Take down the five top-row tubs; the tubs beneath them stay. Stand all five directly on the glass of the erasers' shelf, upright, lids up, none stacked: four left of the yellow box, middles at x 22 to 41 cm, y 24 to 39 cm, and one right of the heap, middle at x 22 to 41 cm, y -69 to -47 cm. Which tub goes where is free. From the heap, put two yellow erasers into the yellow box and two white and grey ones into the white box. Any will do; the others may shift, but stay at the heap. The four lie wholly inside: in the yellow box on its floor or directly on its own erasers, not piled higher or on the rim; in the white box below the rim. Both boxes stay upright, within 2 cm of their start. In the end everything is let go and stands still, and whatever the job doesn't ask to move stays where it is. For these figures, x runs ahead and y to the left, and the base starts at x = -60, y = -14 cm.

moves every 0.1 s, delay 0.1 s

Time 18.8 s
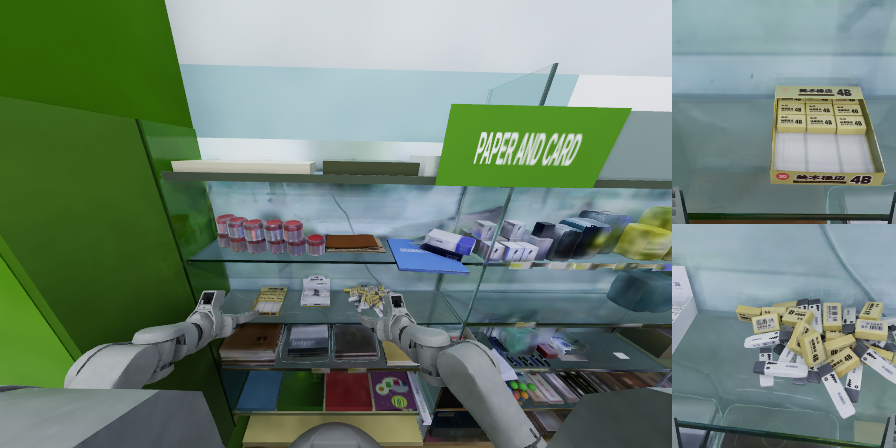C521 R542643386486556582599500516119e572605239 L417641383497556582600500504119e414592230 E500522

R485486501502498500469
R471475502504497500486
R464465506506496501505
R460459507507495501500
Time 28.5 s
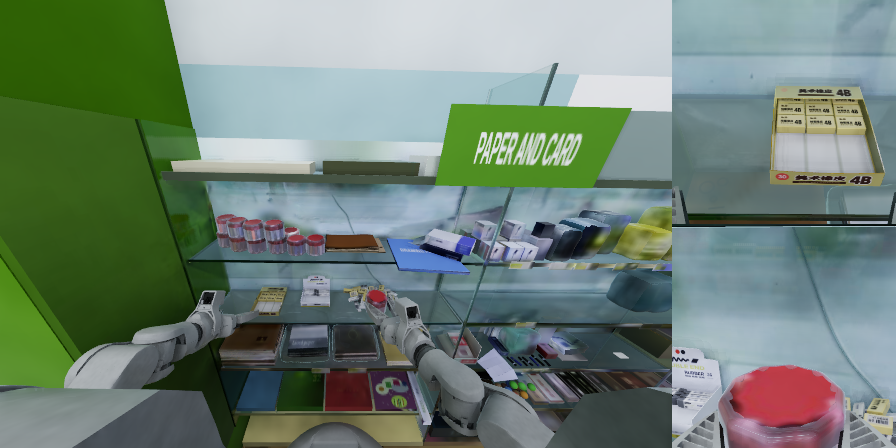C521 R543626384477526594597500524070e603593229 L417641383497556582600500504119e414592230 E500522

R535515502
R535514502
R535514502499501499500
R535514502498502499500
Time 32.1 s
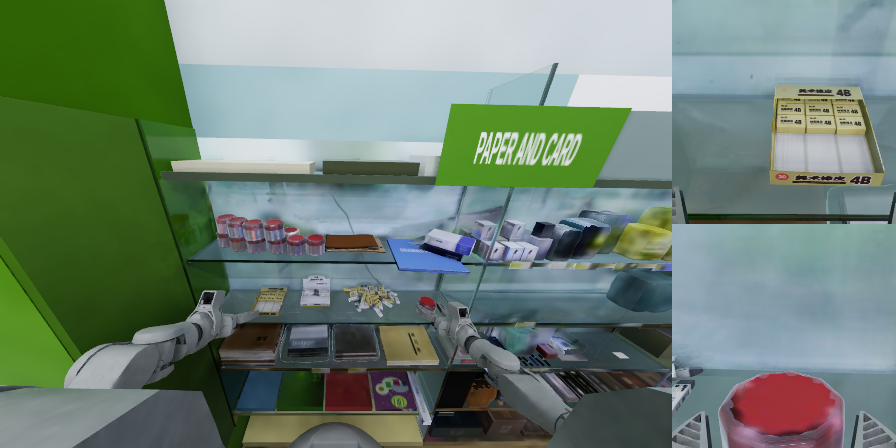C521 R607658416490529595600500510086e598598259 L417641383497556582600500504119e414592230 E500522

R498501499
R499502499
R499502499
R499502499
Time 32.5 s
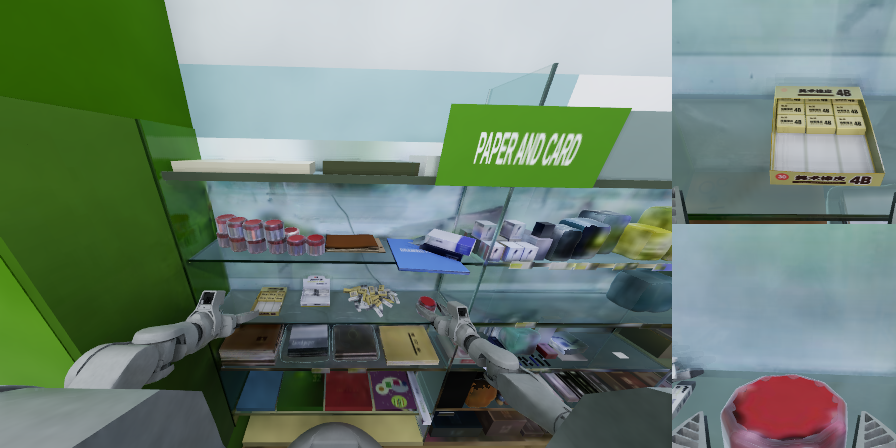C521 R607658417490529595599500510087e598598259 L417641383497556582600500504119e414592230 E500522

hold
hold
hold
R501496490 L505491501501499500469
R502490481500502500500 L511482502503498500469
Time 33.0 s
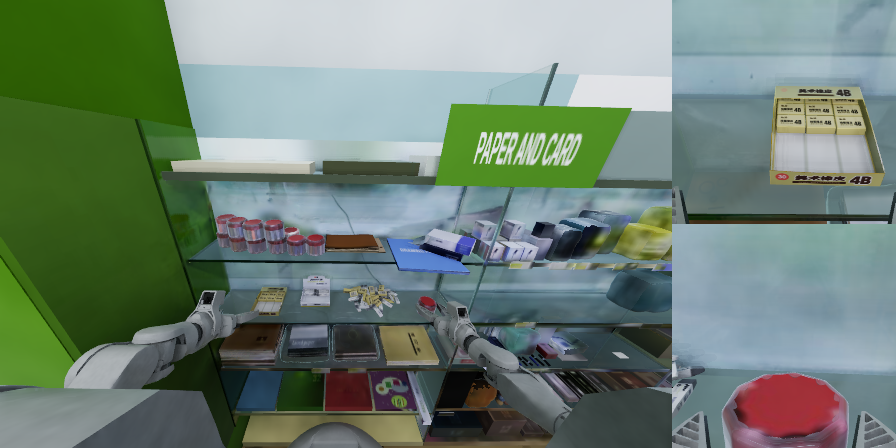C521 R606657416490529595599499511087e599598256 L417640383496556583600501505103e415592230 E500522

R505488477500503501500 L518473504505498500485
R503491476 L521470504506498500500
R504491476499502501500 L520469503506498500500
R501491477 L520469503505498500500
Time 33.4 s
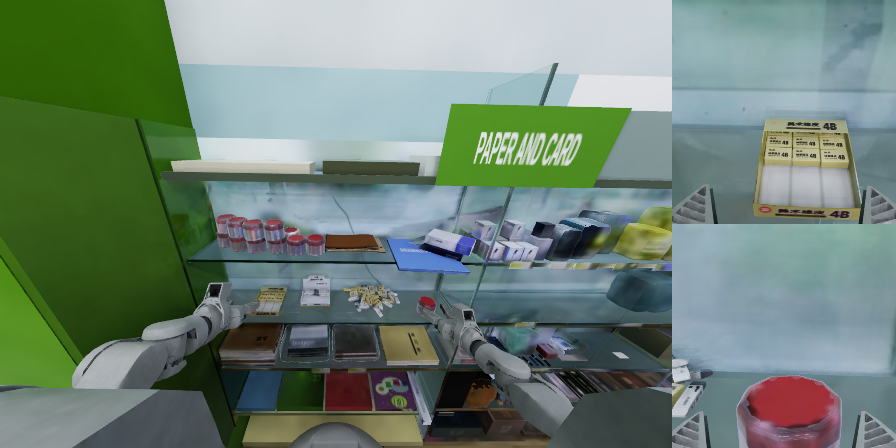C521 R607653408492529595600499508087e602596248 L424629385494550586600501507086e419595230 E500522

R497492478498500500500 L519469503505498500500
R496493479497500500500 L520467504506497500500
R498495486 L512478503504498500500
R493497487497498501500 L513478503504498500500
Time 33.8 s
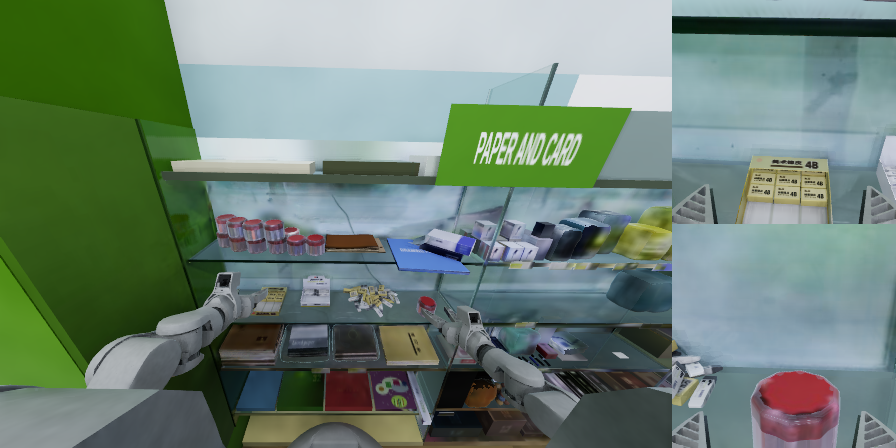C521 R605649400493532595600499508087e607592239 L432617387491544590600500510086e424598231 E500522

R489496487496496501500 L515473503505498501500
R485495485495495500500 L520467504506498500500
R489497490496497500500 L512478503504498500500
R490497490496497500500 L512477503504498500500
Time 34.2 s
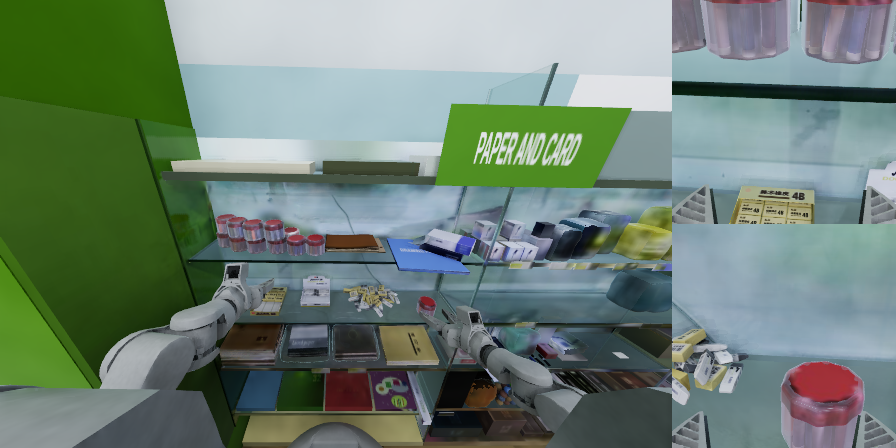C521 R600648395487537592599499514087e611589235 L438607388488538592599500513086e428600234 E500522

R488495488496496500500 L515472503505498501500
R484494486496495499500 L519466505506498501500e507504515
R489497490497497500500 L511478503504498500500
R490497490496497500500 L511477505503497500500
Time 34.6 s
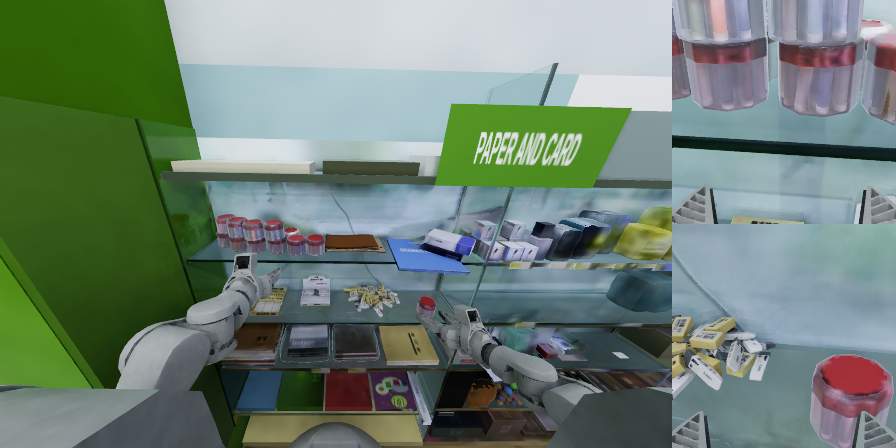C521 R595646392483541590598499519087e615585233 L443598389485532593599501515086e431601238 E500522

R487495489495496500500 L514471507504496500500
R483494487495495499500 L516463509505495500500
R489497490497497500500 L509475506503496500500
R489497490497497500500 L506474509502495500500
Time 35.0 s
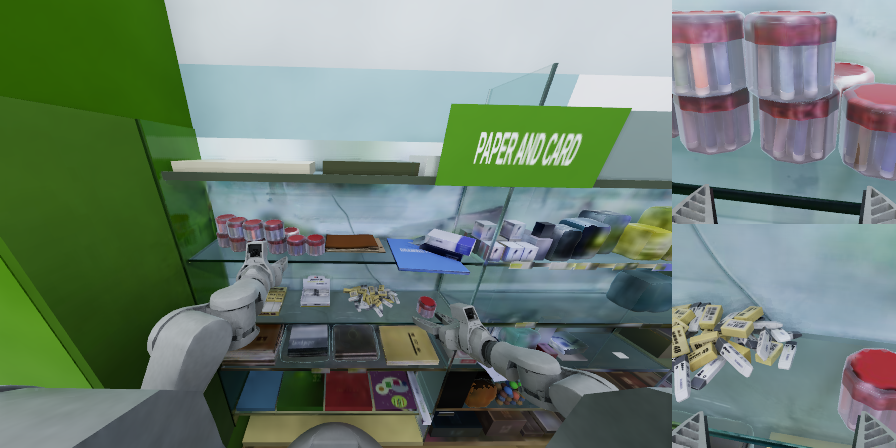C521 R589645387479546586597499525087e618582233 L449588392480528594598500520086e437603247 E500522

R486496488496496499500 L506471512501492501500e527502543
R485495488495495499500 L507469514502492500500
R489497491496497500500 L506476511502494499500
R491496492497497500500e501498498 L503482509500495499500
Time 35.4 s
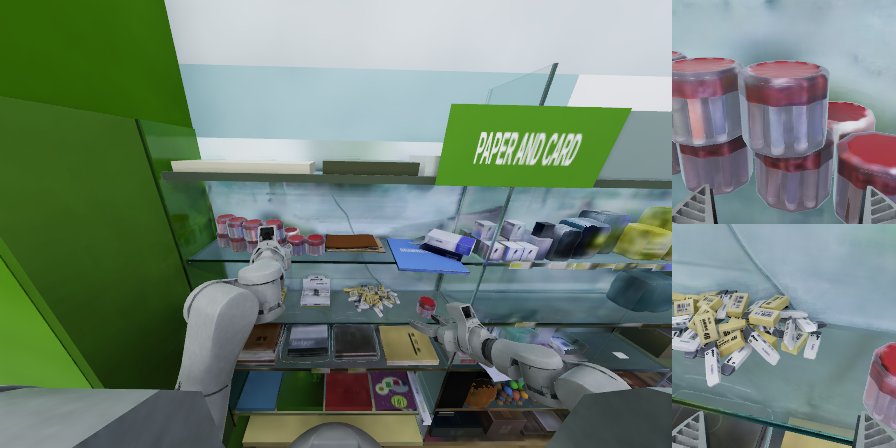C521 R584644383475551582595499530087e621579232 L451578396471526592596501529086e446604260 E500522

R491496492498497500500e501498498 L502485509499495500500
R491497493498498500500 L502485509500495500500
R493498494498498499500 L502488507500496500500e524495515
R495497496 L502491505500497500500e523496510
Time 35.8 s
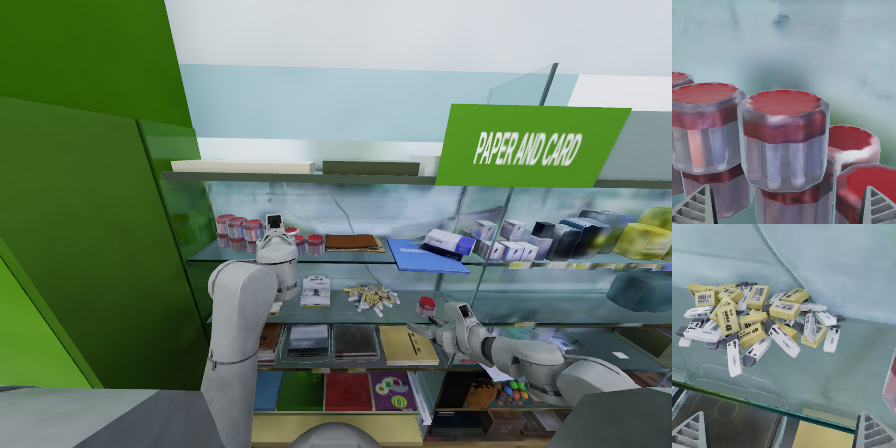C521 R580643380472554579594499534087e622577232 L451572399464526589593501537086e455602270 E500522

R497497497499499500500 L505493504500498499500
R497497498 L503494504
R497497498499499501500 L502494504500498500500
R496498497 L501494503500497500500
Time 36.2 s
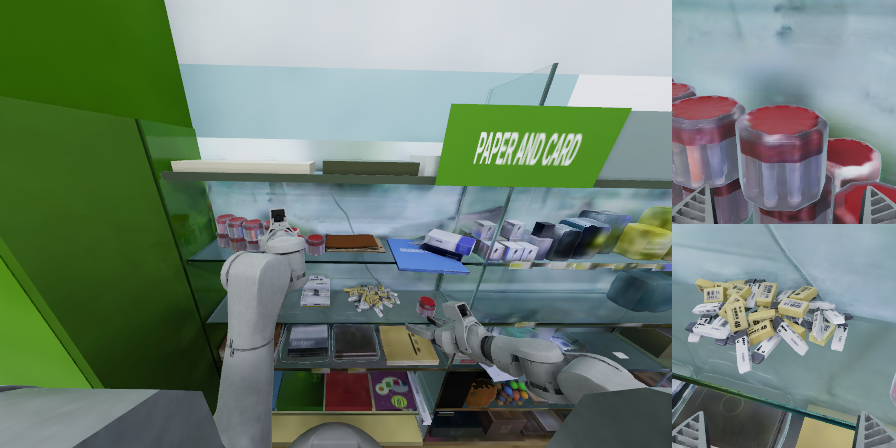C521 R579642379471555578594499535087e622576232 L452569400462527589592500539086e460601273 E500522

R496497497499499500500 L502495503
R498498498 L501496502
R500498500 L500498501e509498501
Le508499500
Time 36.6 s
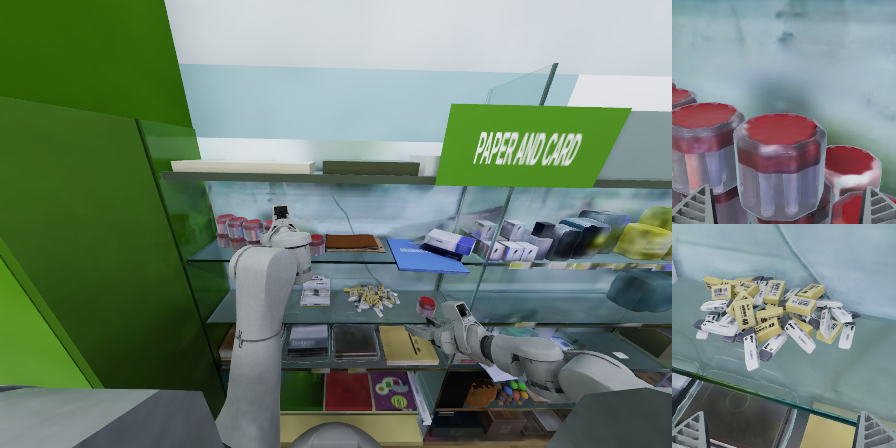C521 R578642378470556577593499536087e623576232 L451567401460526588591501542086e462600275 E500522

R501498501 L503502500
L501502500
R501498501 L501502500
hold
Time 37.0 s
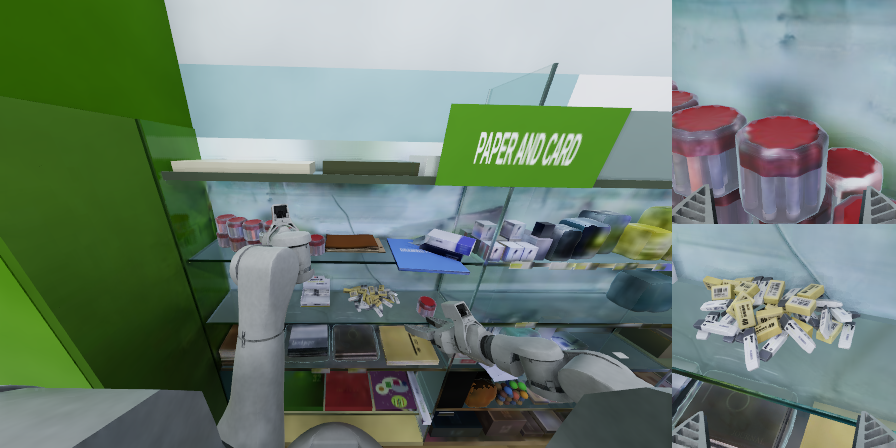C521 R578642378470556577593499536087e623576232 L452567401460526588591500541086e464599275 E500522

hold
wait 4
L497501506499495499500
L495501513498491499500
L495498520499489499500
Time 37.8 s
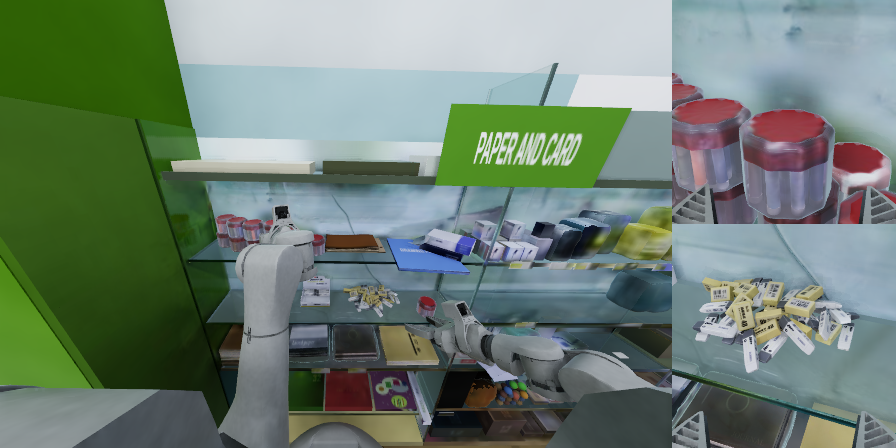C521 R578642378470556577593499536087e623576232 L451569403456528585589501545086e466598276 E500522

L493497523500487498500
L491497523500490498500e522484519
L492497522500494499500e514487516
L497497513
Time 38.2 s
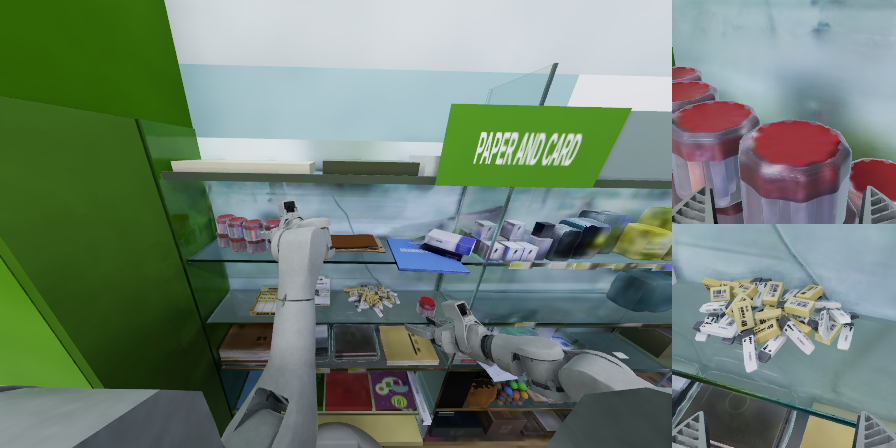C521 R578642378470556577593499536087e623576232 L447570411445530577582501558086e474593284 E500522

L496496510
L492497511
L494497509
L498496505501500500495
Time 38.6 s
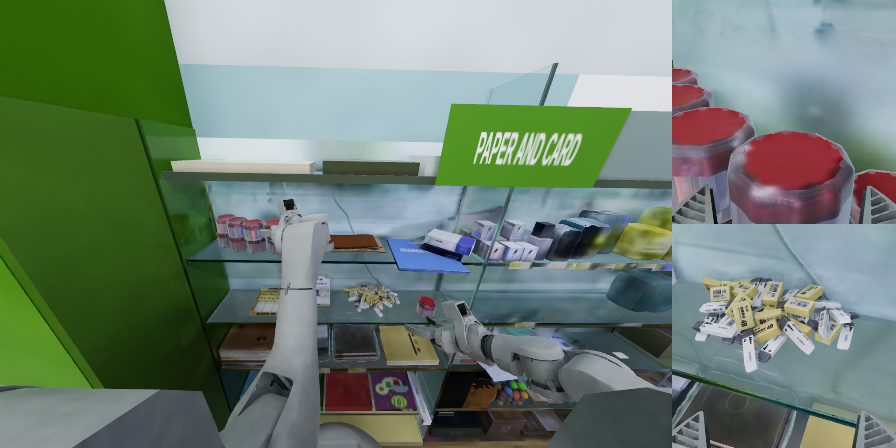C521 R578642378470556577593499536087e623576232 L444570415443531577581501559086e474591287 E500522

L500497502501500499495
L500498501501500499492
L500498501501500499492
L500497501501500500492
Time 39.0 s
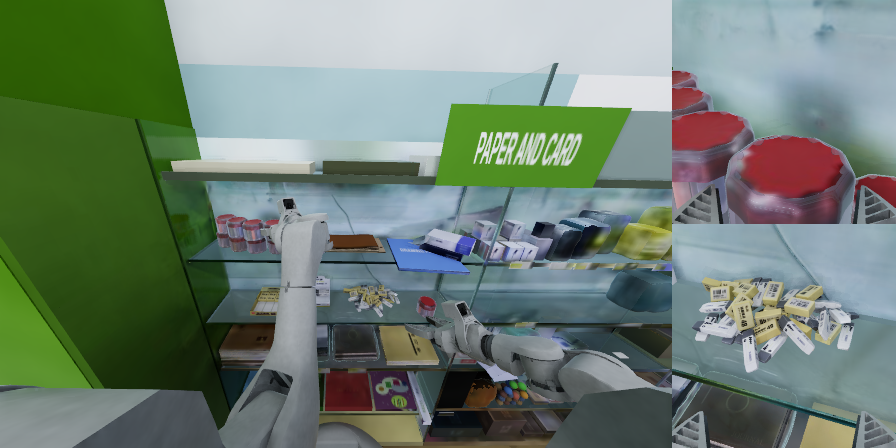C521 R578642378470556577593499536087e623576232 L444570416444531577581501559077e474591287 E500522

L499498501501500500492
L500499500501500500492
L500499500500500500492
L500499500500500500495
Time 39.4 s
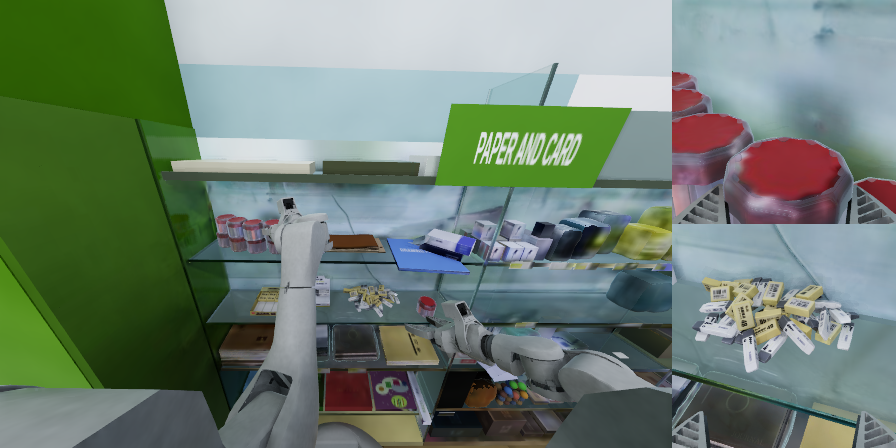C521 R578642378470556577593499536087e623576232 L444570416444530577581500559070e474591287 E500522

L500499500500500500495
L500496500500500500506
L500491500
L500486500
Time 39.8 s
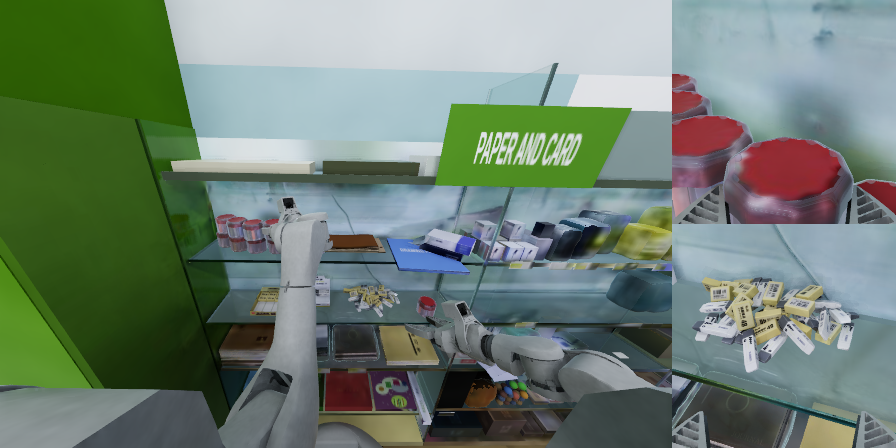C521 R578642378470556577593499536087e623576232 L444569416444530577581500559070e474591288 E500522

L499483499
L498489499
L498495499
L498499499
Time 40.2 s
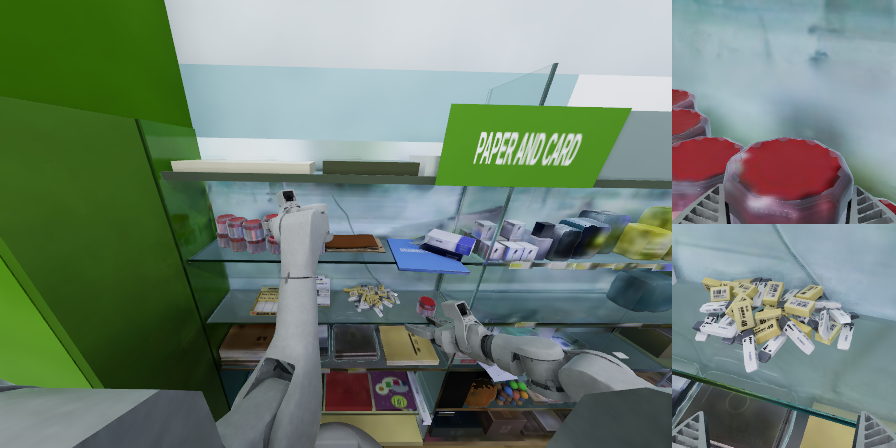C521 R578642378470556577593499536087e623576232 L445564416444530577581500558070e475589290 E500522

L498500499
L498500499
L497500499
hold
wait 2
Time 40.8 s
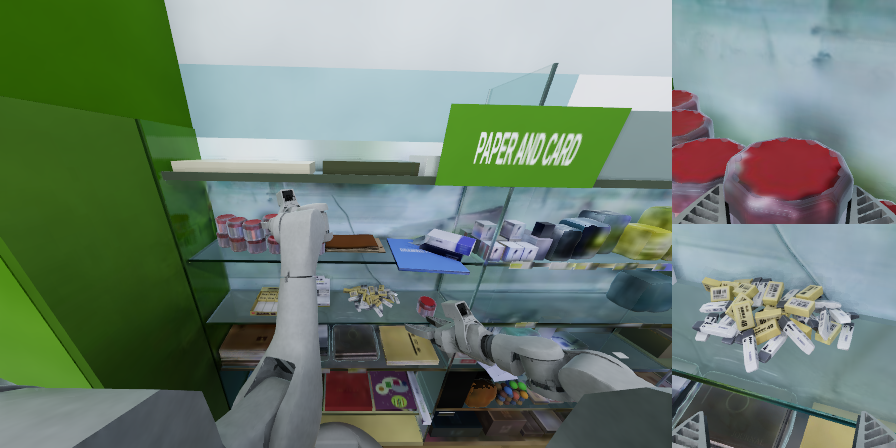C521 R578642378470556577593499536087e623576232 L444564416444530577581500559070e474589290 E500522

hold
L500501490501504501500
L500501481502508501500
L500504472503512502500
L500504468504514502500
L499505465504515503500
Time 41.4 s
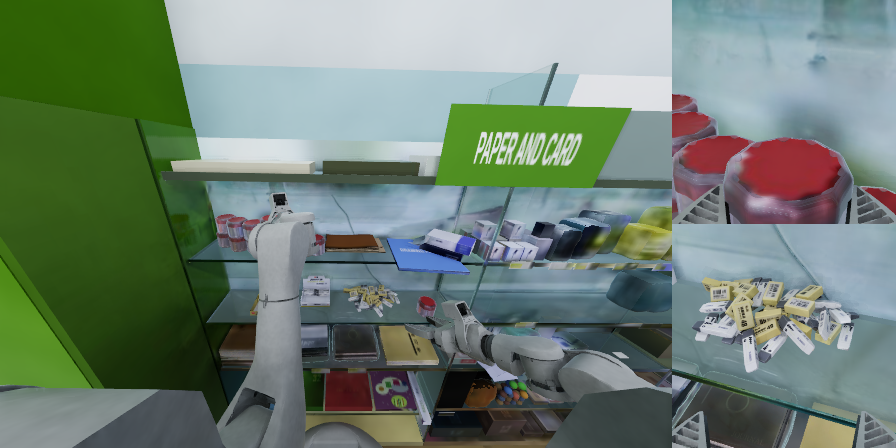C521 R578642378470556577593499536087e623576232 L445563408453526584587499549070e467595282 E500522

L499505465503515503500
L497506464503514503500
L499505465504514502500
L496510466503514502500
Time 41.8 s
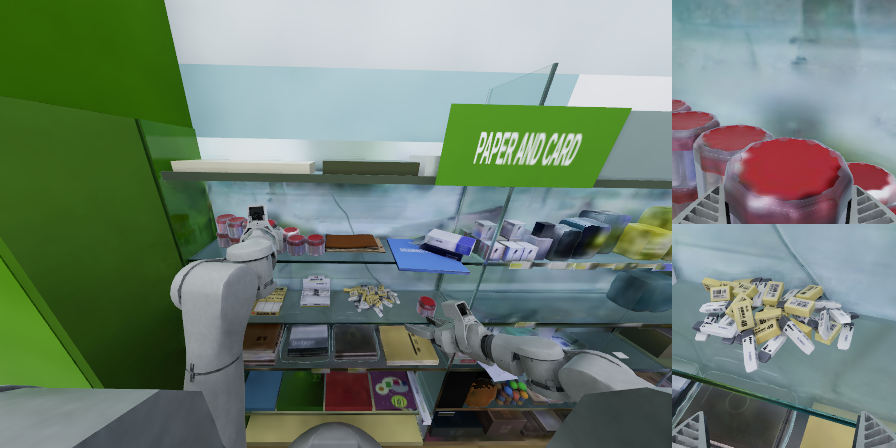C521 R578642378470556577593499536087e623576232 L444564393473519594596499528070e450603261 E500522

L493514468503513502500
L488522476501509501500
L485529483500506501500
L483531492499503500500e480487450
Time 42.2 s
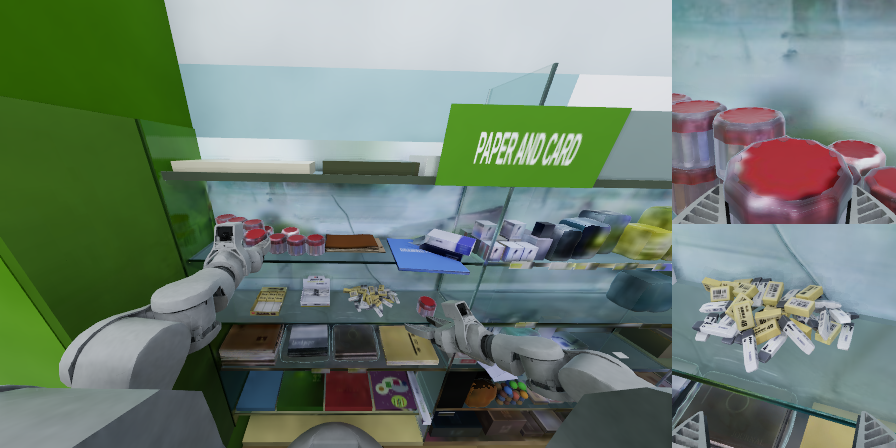C521 R578642378470556577593499536087e623576232 L438570384484515598599500516070e437603236 E500522

L482533496e485488464
L480532499498500500500
L480531499
L479530500498500500500
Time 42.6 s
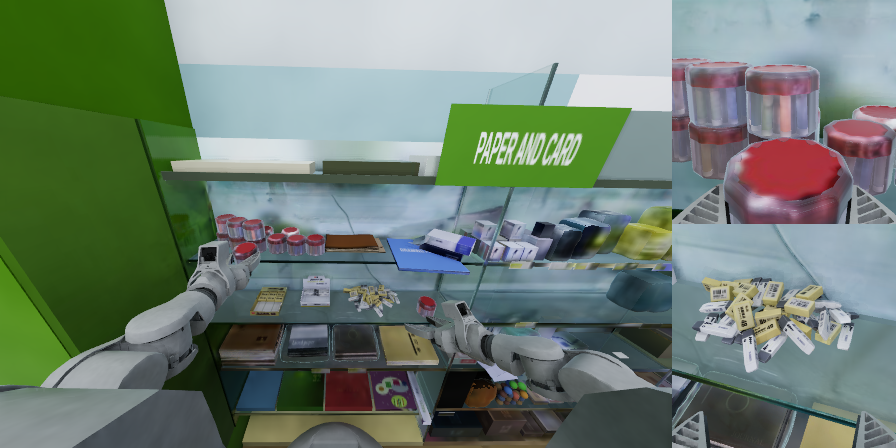C521 R578642378470556577593499536087e623576232 L431581383484517597599500516070e433599224 E500522

L480530500
L480529500499500499500
L480529500498499499500
L480529500
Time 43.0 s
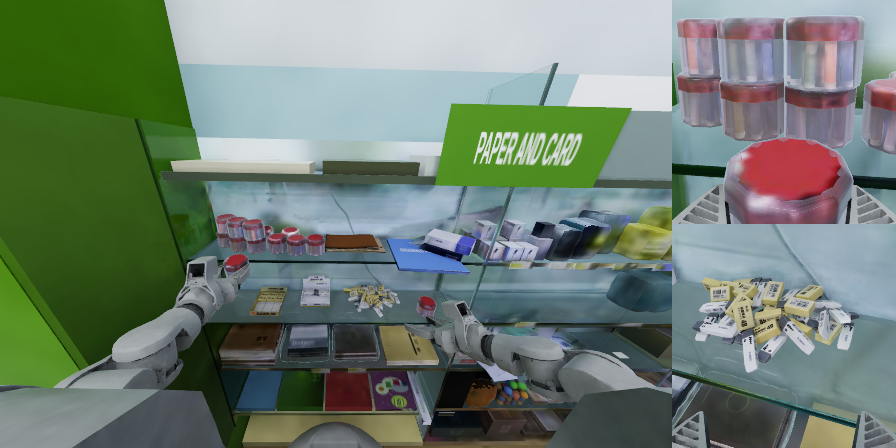C521 R578642378470556577593499536087e623576232 L421592383483519597599500517070e432597218 E500522

L480528500
L479529500499500499500
L479529500498499499500
L479528501
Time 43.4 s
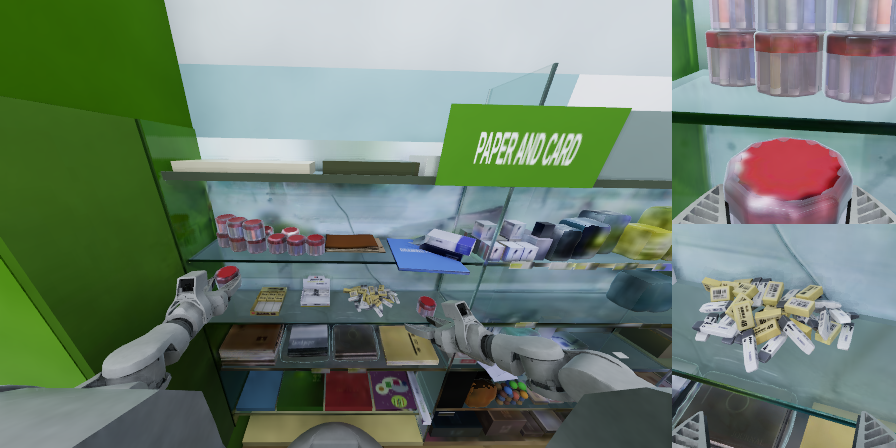C521 R578642378470556577593499536087e623576232 L411605383481522596598500519070e431595215 E500522

L479527501
L478526501499499500500
L478526501
L479525504499499500500
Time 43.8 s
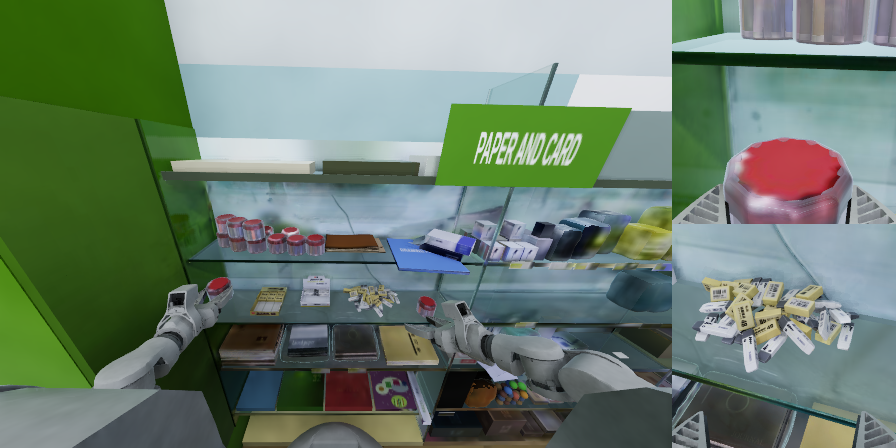C521 R578642378470556577593499536087e623576232 L402616382480524595598500520070e430595215 E500522

L478526505
L480525511499498500500
L481524516499497500500
L486520524500497499500
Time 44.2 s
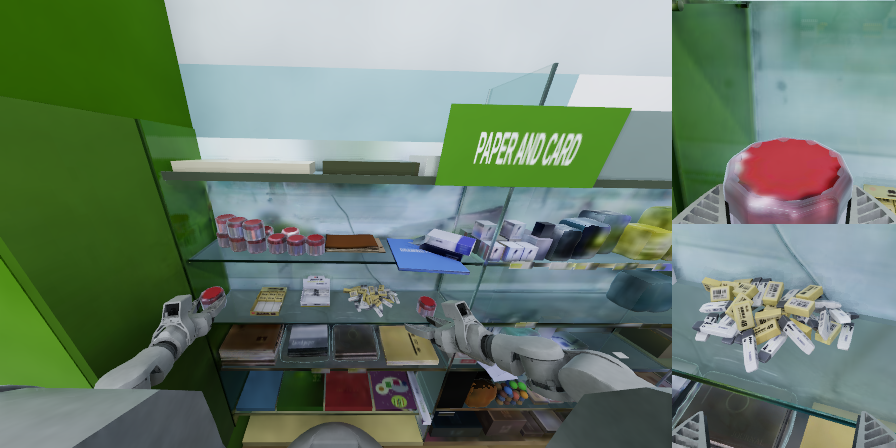C521 R578642378470556577593499536087e623576232 L393629385477526594597500524070e428596221 E500522

L488518528500496500500
L492514532500496500500
L494511535500496500500
L494510536500495500500
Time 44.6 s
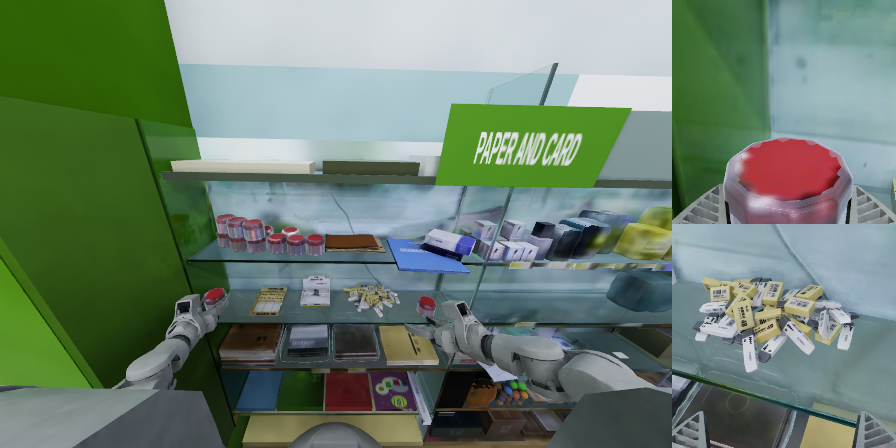C521 R578642378470556577593499536087e623576232 L388636395472528592596500529070e428599231 E500522

L494510536500495500500
L495511536501495499500
L495511535501495499500
L496511536500495500500
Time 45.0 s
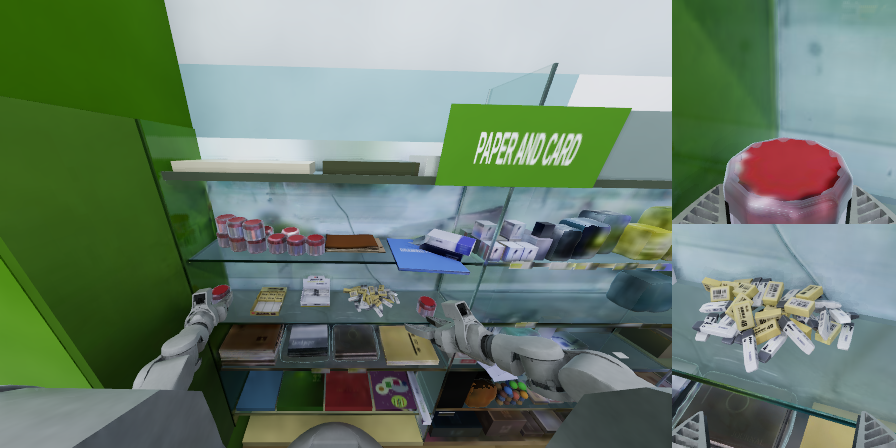C521 R578642378470556577593499536087e623576232 L385643407466529589593500536070e429601247 E500522

L496511536500495500500
L496511536500496499500
L496510535500496499500
L498503524
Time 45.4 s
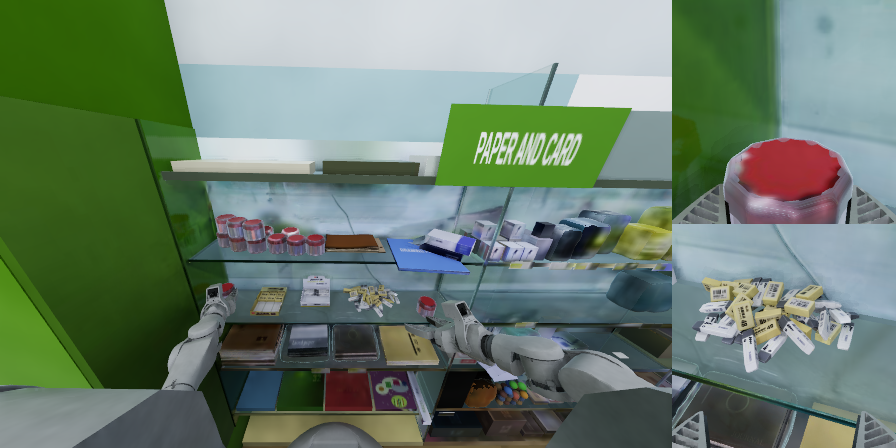C521 R578642378470556577593499536087e623576232 L382650421459531586590501543070e430600263 E500522

L500504519
L499509517501499500500
L499509517
L499505515
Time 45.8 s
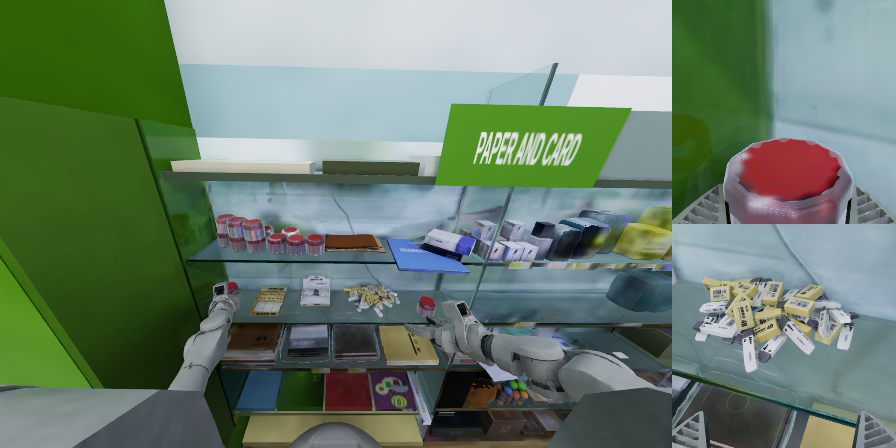C521 R578642378470556577593499536087e623576232 L381654427458531585590500544070e430598272 E500522

L499504512
L500503510
L500502508
L500502507
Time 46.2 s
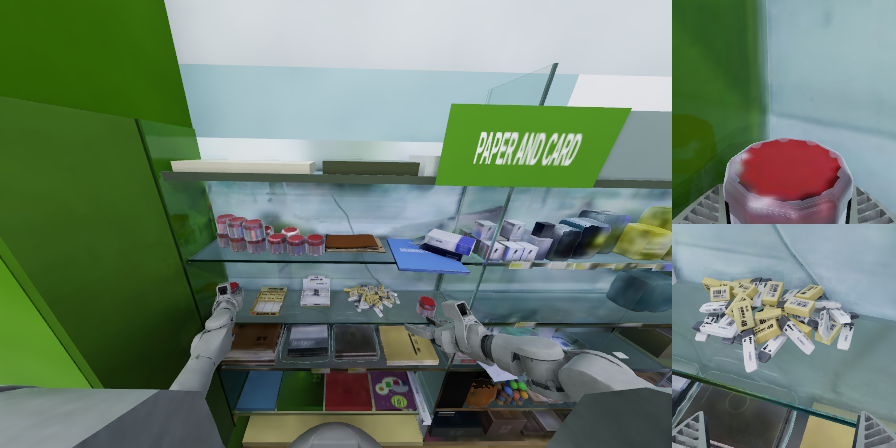C521 R578642378470556577593499536087e623576232 L381658431457531585589500545070e429595279 E500522

L500501506
L501501505
L501502504
L500502504
